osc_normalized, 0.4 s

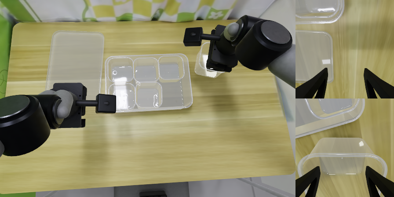R 467 -158 135, 1 1 -100, 97 -26 1, 64. L 329 229 133, 0 0 -100, -100 2 0, 52. Camera 254 71 623, 20 -6 -98, -5 -100 5

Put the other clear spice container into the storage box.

[-0.091, 0.123, -0.004, -0.002, 0.006, 0.081, -0.57, 0.059, 0.093, -0.076, -0.001, -0.012, -0.014, -0.17]
